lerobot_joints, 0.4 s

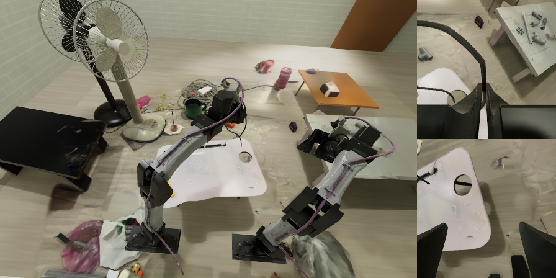R joints -45 94 102 -62 -43 -16, 336 -410 547, 78 19 -59, -6 -93 -37, 87. L joints -37 106 115 -21 1 -25, 437 -122 638, 77 -60 -22, -48 -77 42, 5. Camera -129 11 1126, 64 2 -77, 7 -100 3
{"right_j1.pos": -44.6, "right_j2.pos": 94.2, "right_j3.pos": 102.3, "right_j4.pos": -62.3, "right_j5.pos": -42.9, "right_j6.pos": -16.4, "right_grip.pos": 100, "left_j1.pos": -37.0, "left_j2.pos": 106.5, "left_j3.pos": 114.6, "left_j4.pos": -20.6, "left_j5.pos": 1.2, "left_j6.pos": -25.3, "left_grip.pos": 6}

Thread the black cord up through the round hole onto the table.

{"right_j1.pos": -44.6, "right_j2.pos": 94.2, "right_j3.pos": 102.3, "right_j4.pos": -62.3, "right_j5.pos": -42.9, "right_j6.pos": -16.4, "right_grip.pos": 100, "left_j1.pos": -38.4, "left_j2.pos": 111.5, "left_j3.pos": 118.5, "left_j4.pos": -18.5, "left_j5.pos": 1.9, "left_j6.pos": -28.5, "left_grip.pos": 0}
